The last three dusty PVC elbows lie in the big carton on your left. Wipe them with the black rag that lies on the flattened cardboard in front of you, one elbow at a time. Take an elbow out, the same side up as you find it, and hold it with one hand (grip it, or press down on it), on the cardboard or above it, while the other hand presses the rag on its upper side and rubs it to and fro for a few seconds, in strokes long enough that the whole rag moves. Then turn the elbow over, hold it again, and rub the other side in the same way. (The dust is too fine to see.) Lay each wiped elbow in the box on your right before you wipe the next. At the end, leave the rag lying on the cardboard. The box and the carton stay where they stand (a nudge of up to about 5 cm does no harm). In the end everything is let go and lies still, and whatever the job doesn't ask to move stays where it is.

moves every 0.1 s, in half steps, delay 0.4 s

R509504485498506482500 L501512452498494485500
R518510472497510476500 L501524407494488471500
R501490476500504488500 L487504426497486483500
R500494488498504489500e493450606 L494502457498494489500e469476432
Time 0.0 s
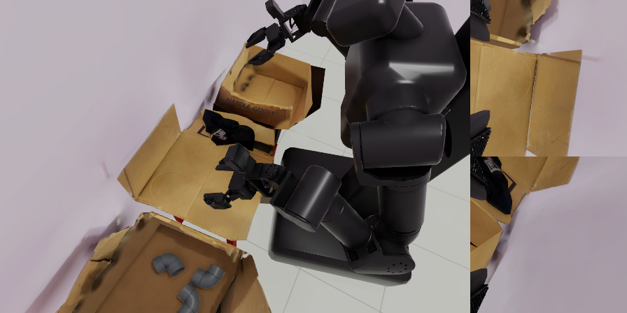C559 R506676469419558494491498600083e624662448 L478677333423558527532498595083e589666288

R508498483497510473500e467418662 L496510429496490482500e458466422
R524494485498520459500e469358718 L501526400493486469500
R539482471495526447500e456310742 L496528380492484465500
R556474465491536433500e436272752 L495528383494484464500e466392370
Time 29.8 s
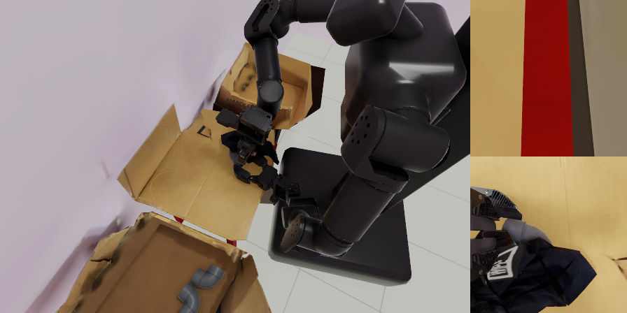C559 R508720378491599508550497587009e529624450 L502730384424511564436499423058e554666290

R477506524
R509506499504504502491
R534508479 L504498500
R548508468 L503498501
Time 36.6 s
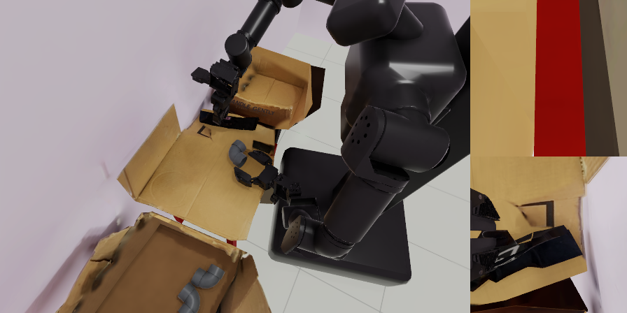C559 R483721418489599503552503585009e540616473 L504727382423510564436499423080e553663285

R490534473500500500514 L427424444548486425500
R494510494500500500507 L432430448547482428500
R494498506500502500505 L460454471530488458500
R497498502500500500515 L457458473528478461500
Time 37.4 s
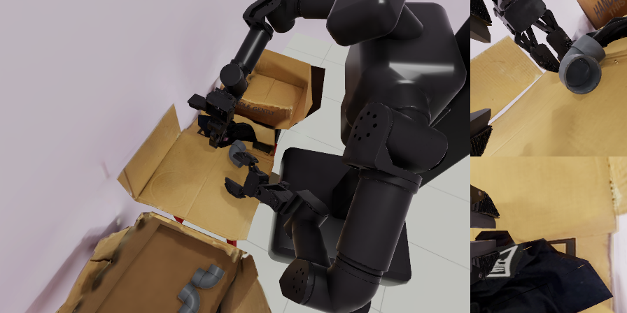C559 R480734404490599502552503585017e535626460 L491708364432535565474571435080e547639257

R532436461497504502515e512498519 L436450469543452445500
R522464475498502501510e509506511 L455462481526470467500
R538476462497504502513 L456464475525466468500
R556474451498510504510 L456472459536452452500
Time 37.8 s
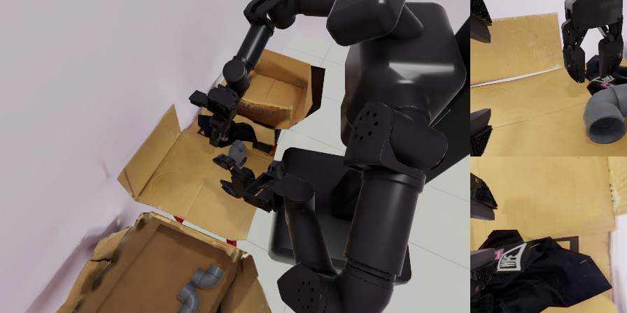C559 R484725402490599503553503585042e536624463 L478701355431549553537587467080e546631252

R576472433496508500517 L454472430532432461500
R576472433496508500512 L464486405526420470500
R574470433497510502517 L487506397519416474500
R578472432496510500512 L492512385512412478500e543612553
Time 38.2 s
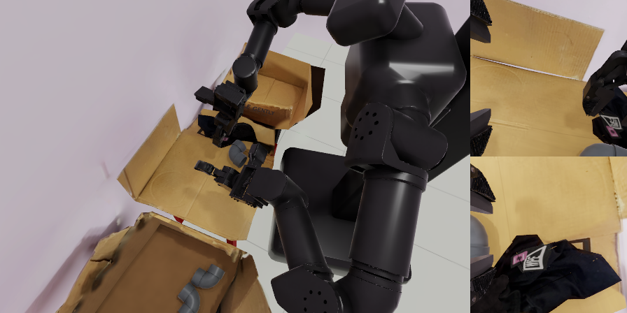C559 R490718397488599503556504583056e537625465 L471697350434559547564577495080e545627251

R549486458497504499508 L493516384512410478500e554648591
R519498486e480478487 L495520383515408479500
Re479466492 L493520384518408484500
R492496503 L493520375522404486500e510560576
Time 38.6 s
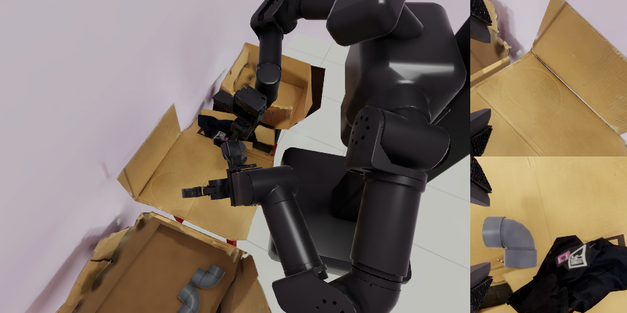C559 R506711382487599502563507577075e536628461 L465696327428569511563558551080e548637257

R496498500 L496524368527398490500
L496526366529396494500
Re486476492 L501526374527406497500e491404388
Re483472492 L501524365522404501500e488398394
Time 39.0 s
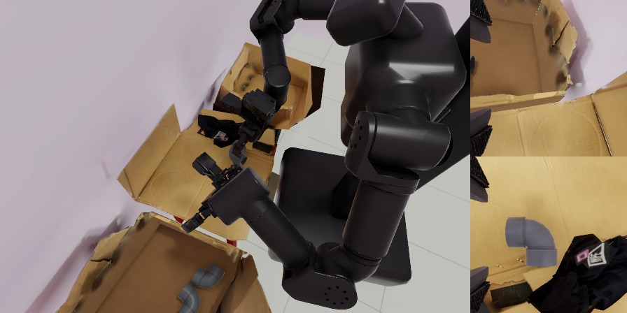C559 R509711381488599501563507577079e534626458 L464699307437576480533548581080e553654269

R494496501 L502532364522404501500e491428437
L501536370520408502500e491460470
L502554405514434500500
L499572437512458500500
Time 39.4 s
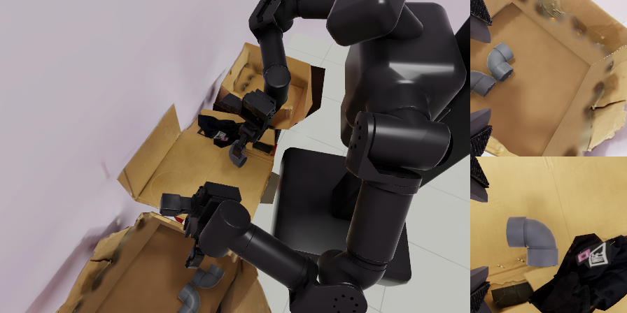C559 R508711381488599501563507577079e533625458 L463704281463584460466528590080e553649263

Re490478495 L498596466507478500500
Re490478495 L496608482502490499500
R497498502 L500618493
L499618494
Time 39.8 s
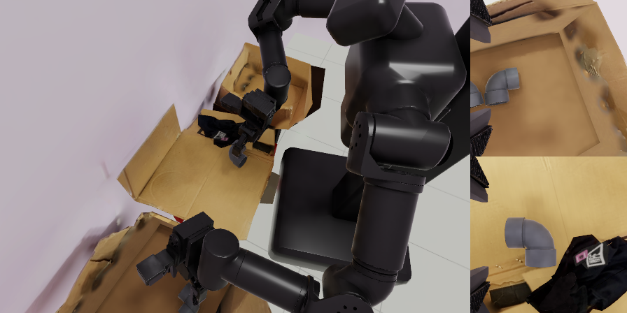C559 R509711381488599501563507577079e532623457 L463714260484589457426518565080e552644259

L500568496
L500520500
L493496500
L496498500
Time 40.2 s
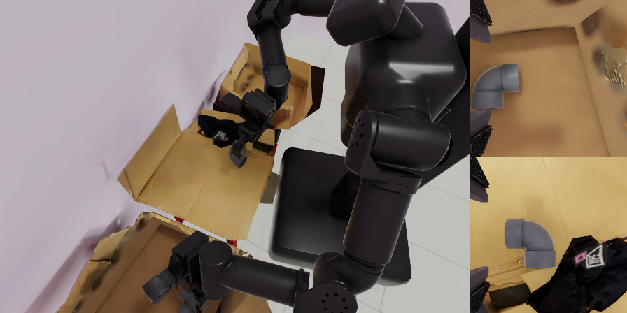C559 R508711380487599501563507577079e531621457 L462735257485589457424517562080e550649264

hold
hold
hold
hold
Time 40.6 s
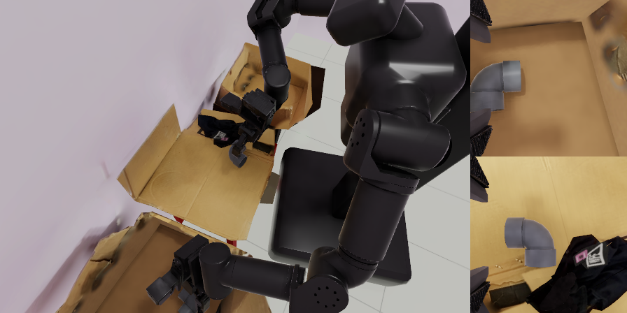C559 R509711381488599501563507577079e531621457 L462740256486589457424518562080e548651267

R494536501 L496534486501496502500
R487570501 L492568472501494502500
R490592506 L497582464499492498500
R487592506502504499500 L493578467499490498500
R492576505e520550487 L490560473499494498500
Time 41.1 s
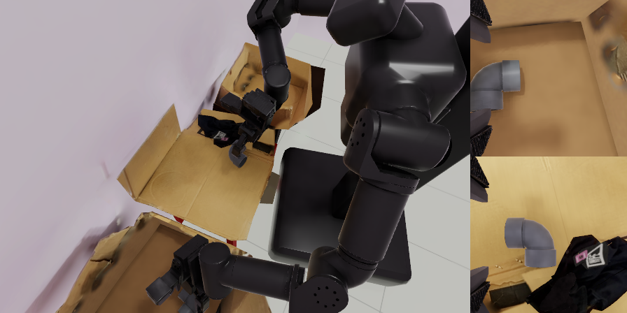C559 R508712380487599501563507577079e531622456 L462741256486589457423517562080e547651268

R496560505e522544493 L493544481
R502536503501500497485 L495522489500500500473
R499518503499500498485 L500508496500500500473
R497508499500500500460 L502502499500500500460
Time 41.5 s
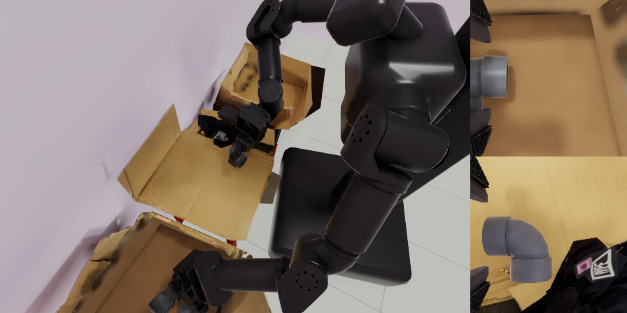C559 R505730381486599501564508577079e533629453 L460758248488589456420517557080e540653276

R501506502500502500460 L503502501499500498460
R501502502500500500460 L503502501499500498460
R501502502500500500460 L503502501500500500460
R503488505500500500460 L503478505
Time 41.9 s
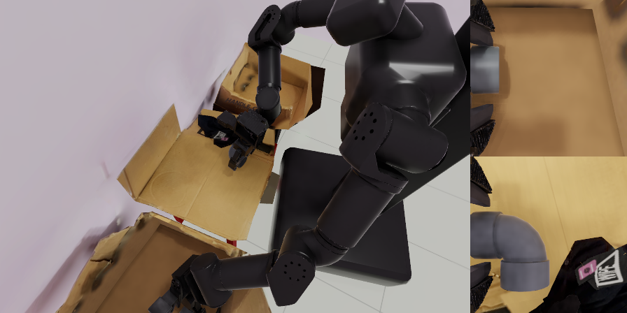C559 R504734381487599501564507577065e534633452 L459761247488589456420517557071e535653280

R504472510500500500460 L505456508
R500442514e506486532 L501428509
R497418518e506476539 L500416512
R501410516 L500410514
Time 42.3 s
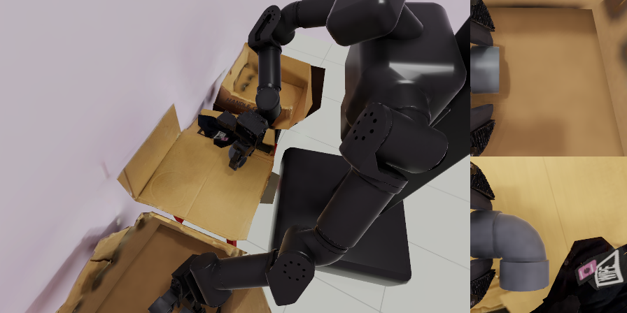C559 R505734381487599501564507577058e535633453 L460760248489589456420518557071e537652278

R500410514 L501410513
R498446508 L500446507e520500487
R496480500 L498482501e507506503
hold
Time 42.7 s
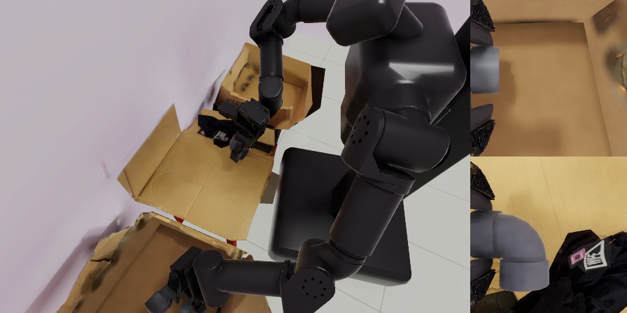C559 R506720385488599502564507577058e536629459 L461744251489589456419518557071e544651271

hold
L497496499
L497498499
hold
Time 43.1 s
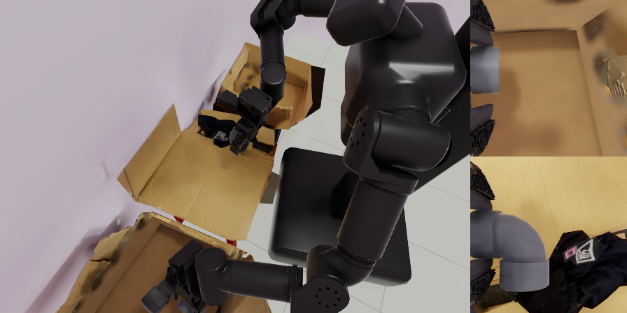C559 R506714386487599501564507577058e535625462 L461738251488589456420517557071e548651268

hold
L497498499500500500514
L497498499500500500509
L500500500500500500508
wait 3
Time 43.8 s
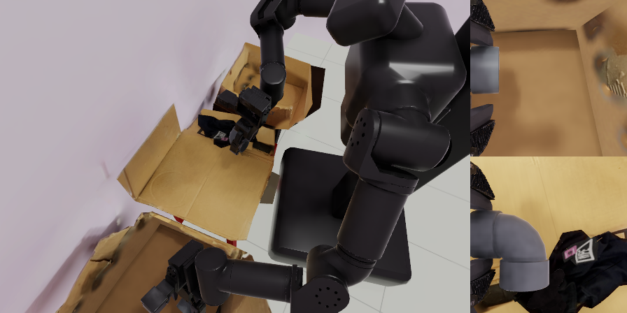C559 R506713386487599501564507577058e535625462 L461737251488589456420517557073e547651268

hold
hold
hold
L496506512501526494500
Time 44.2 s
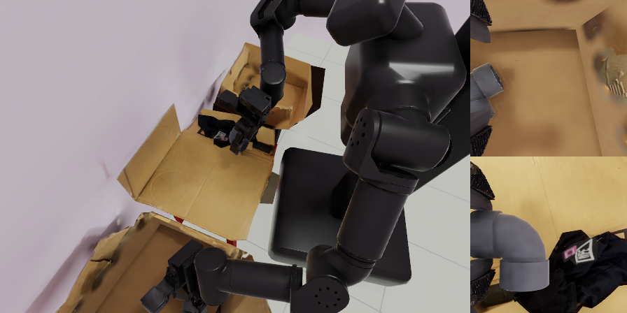C559 R506713386487599501564507577058e535625462 L461737251488589456420517557080e547651268

L491512527504552491500
L490512530504560491500
L489512528502560492500
L490512530502562492500
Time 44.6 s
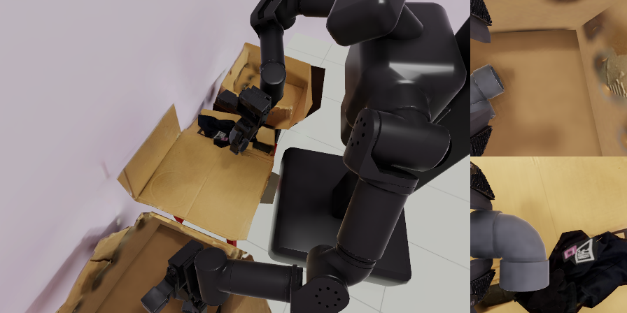C559 R506713386487599501564507577058e535625462 L461738253486590458424518563080e547649267

L490512530501560490500
L491512527501560490500
L487512529504560491500
L487518520502554492500
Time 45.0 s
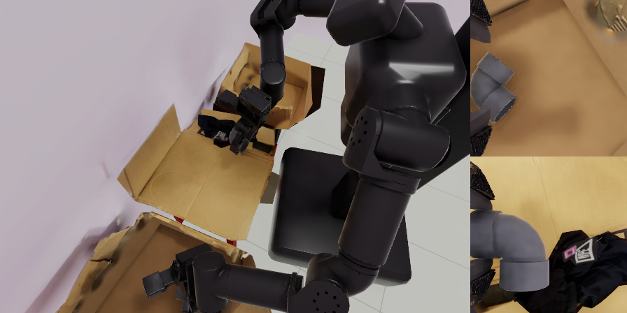C559 R506713386487599501564507577058e535625462 L459741259476592468455519588080e545645263

L485526517500548493500
L482552504500526496500
L476574492499506498500
L480570494
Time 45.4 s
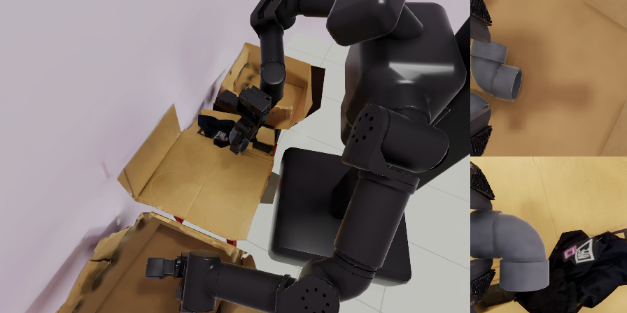C559 R506713386487599501564507577058e535625462 L457745266472594483498517598080e540640262

L481550496
L485526498498500501477
L493510500498500501477
L494502501501500502460
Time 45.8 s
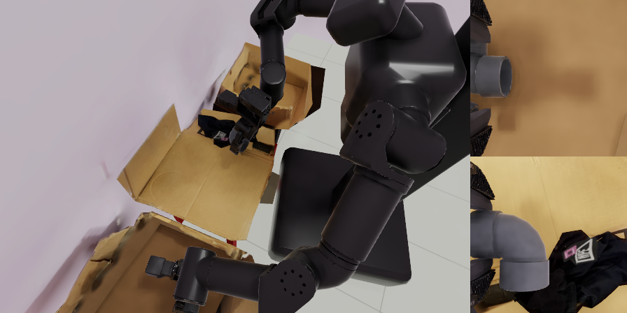C559 R506713386487599501564507577058e535625462 L454757266472595488515517597080e533642269

L496500500501500502460
L497500502500500500460
L497500502500500500460
L499476503500500500460
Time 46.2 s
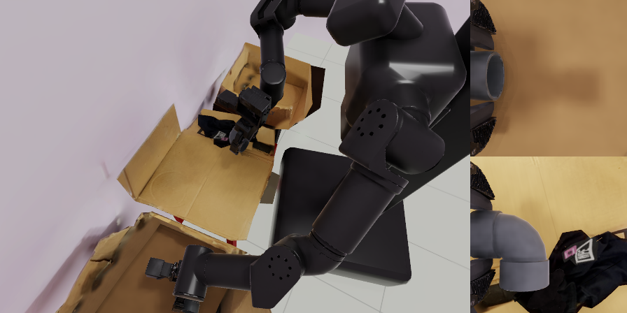C559 R506713386487599501564507577058e535625462 L452762265472595487514518597058e529644275

L502452503
L504426502
L508412502
L508406505e533474451
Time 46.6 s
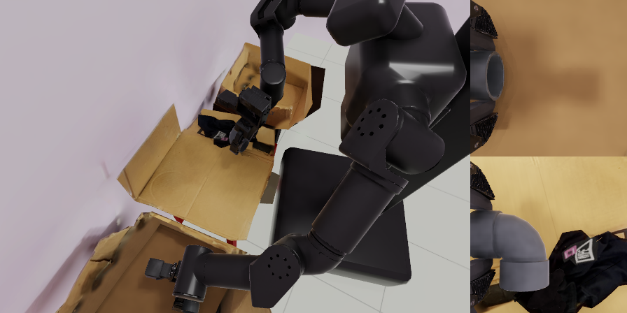C559 R506713386487599501564507577058e535625462 L452761266472595487514518597058e530643273

L507408503e529476460
L501446506
L497480499
hold
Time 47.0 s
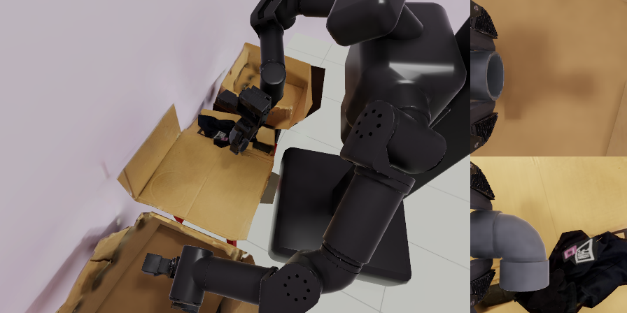C559 R506713386487599501564507577058e535625462 L454744266473595486515518597058e535639264

hold
hold
hold
R488478552500496500490 L507448522500498500490
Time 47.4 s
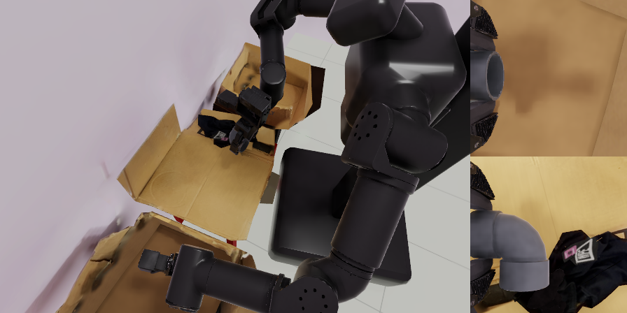C559 R506713386487599501564507577058e536624463 L454738267472595487514518597058e537636260

R473456604500492500490 L513398544500494500490
R457440628501492502490 L505374553502492503490
R460440621498488501490 L510378553502490503490
R465444621499490503490 L517406569508486502490
R469448628501492502490 L521432586514482503490
R496462625501492502490 L532474612519474504490
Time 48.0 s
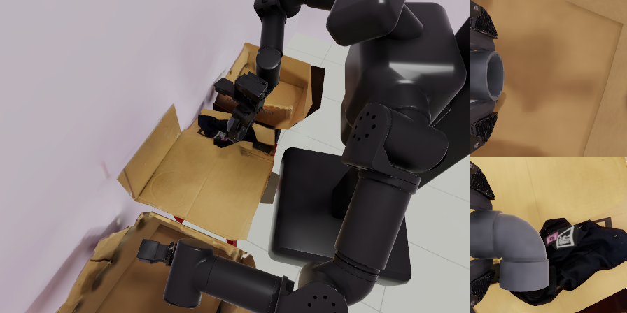C559 R503708400488599501561506579058e541618473 L456724272473595485511518598058e539635258

R517474629499494503490e603484556 L539500631523466507490
R550492625500494500490e616494550 L549518642527464505490
R562500622500496500490 L549518642528466504490e538560535
R570504619499494498490 L546518641525466503490e532558544
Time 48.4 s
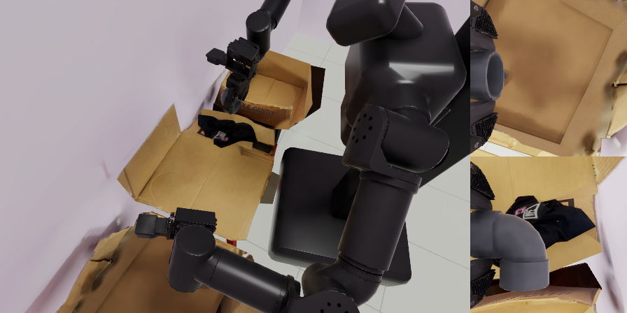C559 R497697429488599500554507584058e559606490 L460706290472595488495511599058e543638259

R568502620499494498490 L546518638522464501490
R560516616500496500490 L549518646522466498490
R554528605 L546516646522466498490
R545570576 L545522639514466496490e462514545
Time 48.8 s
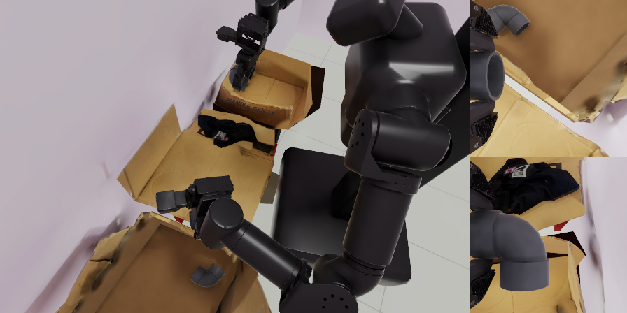C559 R509696454488599499549507587058e581602499 L469709318470595497469493595058e550650267

R534604554501500497490 L544530631505470492490
R533632534 L538544618487474487490
R525640529 L538560610474474481490e271388620
R524644520 L532574600457472477490e287384695
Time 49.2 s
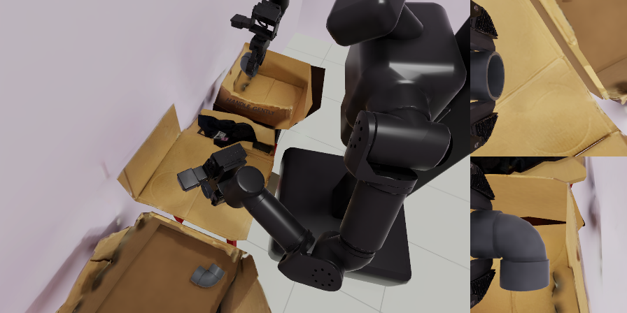C559 R519702476486599499547507588058e594601501 L478713346472596503445481581058e549659280

R522644520e458566486 L524582591443470477490e341400751
R520632513e462572481 L501568558444476486490e407426725
R516620507 L478538537464488499490e473460656
R508578505 L485526514487494501490
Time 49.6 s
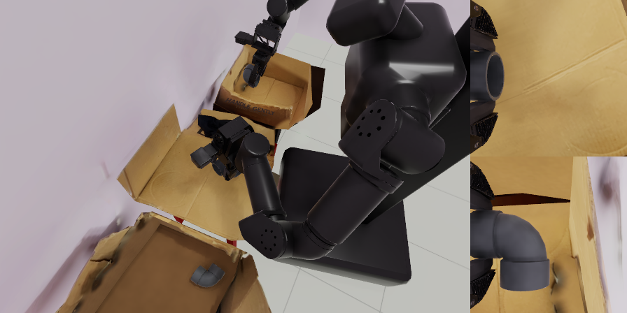C559 R522728481486599499546508588058e588608499 L488722369486599496432493573058e526650295

R508544505 L497520502
R505520504500500500508 L499512498500498500514
R504512500 L500504500500500500507e489482512
R504506500500500500514 L500494504500500500521e482472513
